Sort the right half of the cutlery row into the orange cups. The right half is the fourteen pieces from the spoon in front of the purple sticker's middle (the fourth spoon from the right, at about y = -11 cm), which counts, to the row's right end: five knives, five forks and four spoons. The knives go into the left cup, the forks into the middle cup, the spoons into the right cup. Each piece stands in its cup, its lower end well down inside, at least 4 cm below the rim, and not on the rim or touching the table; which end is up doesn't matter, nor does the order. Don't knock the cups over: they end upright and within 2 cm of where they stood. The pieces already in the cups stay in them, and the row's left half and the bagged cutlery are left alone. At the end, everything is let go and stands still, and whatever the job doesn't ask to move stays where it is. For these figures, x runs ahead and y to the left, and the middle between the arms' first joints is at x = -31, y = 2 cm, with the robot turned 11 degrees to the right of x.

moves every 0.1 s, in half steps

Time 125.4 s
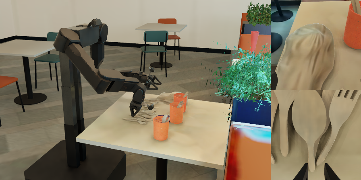C520 R497705678473596508475501403019e460624632 L545683758588538472469503405099e435679807

R512518507
R518508499
R515508500
R512504499
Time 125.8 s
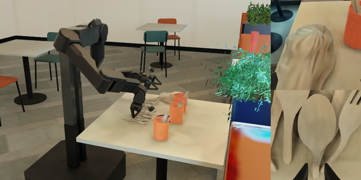C520 R499707679473596507475501403019e462625635 L545683758588538472469503405099e435679807

R510500497e509490504
R505498496
R505496495
R513492494
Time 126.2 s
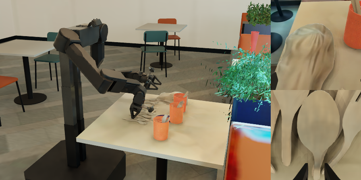C520 R498708680472596508475501403019e463625635 L545683758588538472469503405099e435679807

R513492494
R512494497
R508496498
hold
